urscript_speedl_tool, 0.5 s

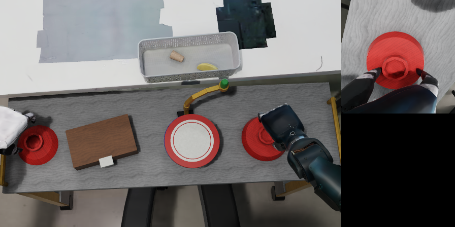R 256 1084 266, 1 100 1, -45 -1 90, 64, tips -3 78 171, -4 159 178, -13 98 123, -34 102 116, -48 104 110. L -360 1010 238, -3 100 -6, 46 7 88, 67, tips 1 106 135, 1 197 134, 10 127 91, 27 127 89, 49 130 87. Camera 1004, 0 96 28, 100 0 0

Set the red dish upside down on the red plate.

speedl(in_tool([0.000, 0.000, -0.004, 0.01, 0.01, -0.01]), a=5) # right
rq_move(255) # right
set_thumb([0.000, 0.011, -0.001]) # right
set_index([0.000, -0.014, 0.001]) # right
set_middle([0.000, 0.000, 0.000]) # right
set_ring([0.000, 0.000, 0.000]) # right
set_little([0.000, 0.000, 0.000]) # right
speedl(in_tool([0.000, 0.000, 0.000, 0.00, 0.00, 0.00]), a=5) # left
rq_move(24) # left
set_thumb([0.000, 0.000, 0.000]) # left
set_index([0.000, 0.000, 0.000]) # left
set_middle([0.000, 0.000, 0.000]) # left
set_ring([0.000, 0.000, 0.000]) # left
set_little([0.000, 0.000, 0.000]) # left
